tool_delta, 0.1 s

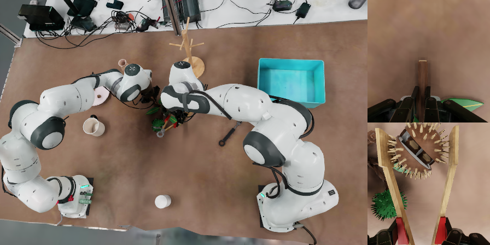R -216 1114 331, -27 87 -40, 85 1 -53, 67. L -351 1228 506, 1 100 0, 77 -1 64, 14. Camera 1247, -13 95 28, 99 14 0

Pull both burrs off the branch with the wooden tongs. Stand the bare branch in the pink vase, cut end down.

R517508518490506505460 L498499501501500500486
